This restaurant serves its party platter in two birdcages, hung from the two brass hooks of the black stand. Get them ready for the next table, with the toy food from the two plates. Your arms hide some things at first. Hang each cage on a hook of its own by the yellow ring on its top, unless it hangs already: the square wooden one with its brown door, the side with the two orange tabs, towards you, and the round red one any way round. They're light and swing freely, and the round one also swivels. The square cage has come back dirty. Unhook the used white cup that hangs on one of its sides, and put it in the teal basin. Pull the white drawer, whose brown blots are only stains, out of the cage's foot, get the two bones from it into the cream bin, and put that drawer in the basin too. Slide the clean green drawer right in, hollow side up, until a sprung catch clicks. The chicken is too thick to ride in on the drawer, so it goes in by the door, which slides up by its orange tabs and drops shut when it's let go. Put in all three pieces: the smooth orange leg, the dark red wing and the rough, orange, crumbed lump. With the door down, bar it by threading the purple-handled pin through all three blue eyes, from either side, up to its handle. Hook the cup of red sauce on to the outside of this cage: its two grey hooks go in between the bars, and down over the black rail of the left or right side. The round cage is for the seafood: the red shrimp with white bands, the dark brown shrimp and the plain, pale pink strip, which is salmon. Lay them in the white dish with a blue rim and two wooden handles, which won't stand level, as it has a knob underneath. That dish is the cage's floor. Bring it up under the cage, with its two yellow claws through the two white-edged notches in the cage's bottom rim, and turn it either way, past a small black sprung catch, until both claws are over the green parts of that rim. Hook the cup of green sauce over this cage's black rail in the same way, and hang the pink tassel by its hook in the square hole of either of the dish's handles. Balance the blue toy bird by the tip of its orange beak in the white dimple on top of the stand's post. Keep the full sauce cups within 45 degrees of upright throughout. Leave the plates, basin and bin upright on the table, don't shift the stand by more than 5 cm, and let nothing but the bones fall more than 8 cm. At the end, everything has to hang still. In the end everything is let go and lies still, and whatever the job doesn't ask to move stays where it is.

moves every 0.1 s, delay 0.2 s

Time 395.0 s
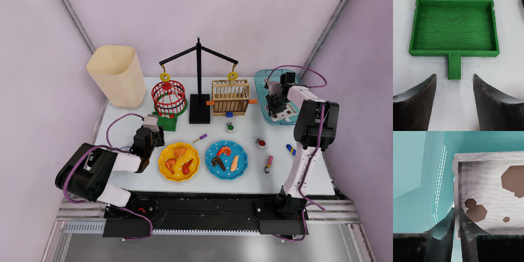C559 R589708398489591539596500528004 L447701368511541590599500489044

R501497503
R500497503
R500497503
R500497503
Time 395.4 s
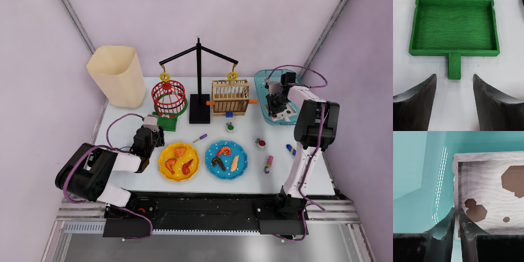C559 R589708399488591540596501528004 L447701368510542590599500489044

R500497503
R500498502
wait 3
R500500500500500499516 L500503503
R500500500500500499516 L500506505
R500500500500500499514 L500512511500499501500
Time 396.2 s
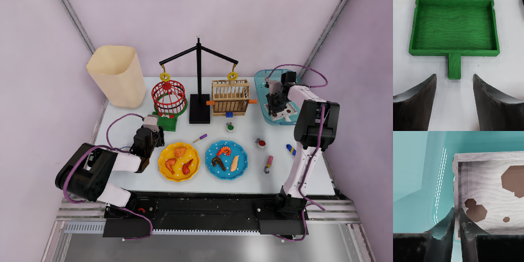C559 R589707400488591540596500528004 L447701368510542590599500489044

L501512519
R501497495499500500500 L502508525504499499500
R500493492497500500500 L504501532507499498500
R500484489496500500500 L503497527506500499500
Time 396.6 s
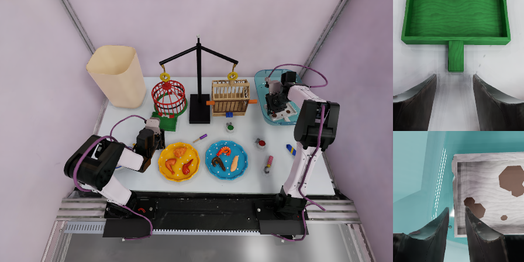C559 R589707400488590541596500528018 L446709367509548587599501489044

R498474486496500500500 L503498519504501499500
R498461488498500502500 L502499510
R496451490500501503500 L502499506
R497453492 L502498506
